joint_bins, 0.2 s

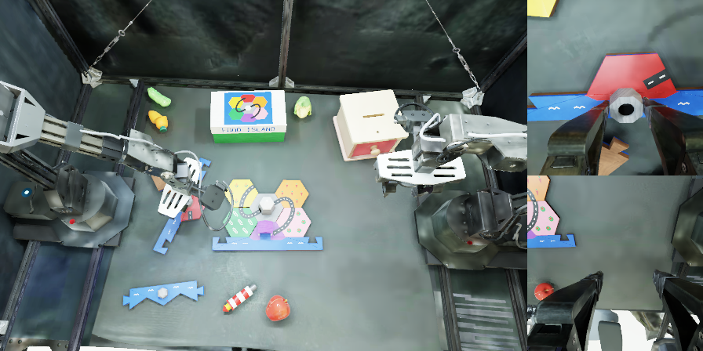R joints -4 -27 25 0 90 85, 3 -249 235, 0 1 -100, 4 -100 -1, 50. L joints 8 -5 50 -1 44 26, 38 232 21, 0 0 -100, -95 31 0, 32. Camera -271 19 890, 41 1 -91, 5 -100 1

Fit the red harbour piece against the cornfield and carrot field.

128 127 128 128 128 128 216 128 118 121 128 146 130 0
